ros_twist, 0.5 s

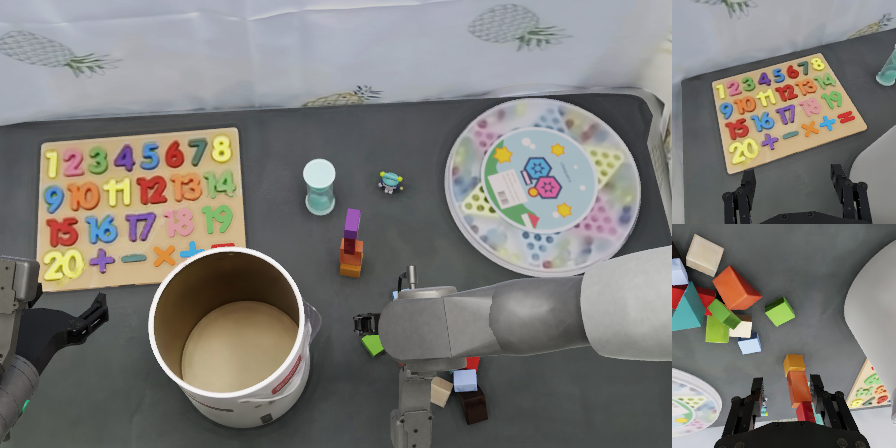R 414 -50 128, 30 9 -95, -2 100 9, 44. L 463 329 195, 77 -21 -61, -26 -96 0, 72. Camera 135 41 1149, 38 -4 -92, -10 -100 0

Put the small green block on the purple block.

right_twist: {linear: {x: -0.023, y: -0.001, z: -0.085}, angular: {x: -0.11, y: -0.13, z: 0.83}}
right_gripper: {position: 0.044}
left_twist: {linear: {x: 0.000, y: 0.000, z: 0.000}, angular: {x: 0.00, y: 0.00, z: 0.00}}
left_gripper: {position: 0.072}
